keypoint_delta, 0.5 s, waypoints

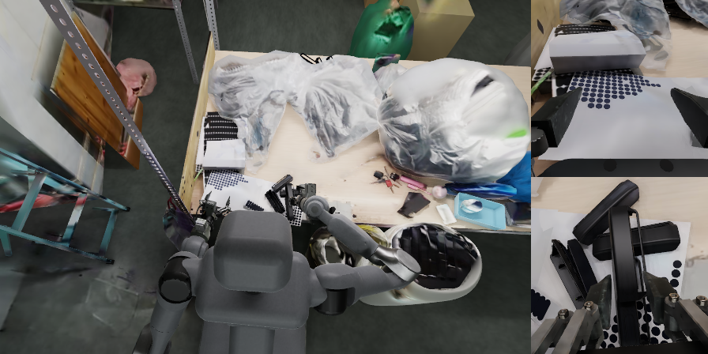R 162 1272 541, -19 86 48, 98 17 9, 34. L -180 1225 542, 24 29 93, 97 1 -25, 88. Camera 1342, 2 89 46, 100 -2 0

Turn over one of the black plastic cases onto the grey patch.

R494519513505502500496500499
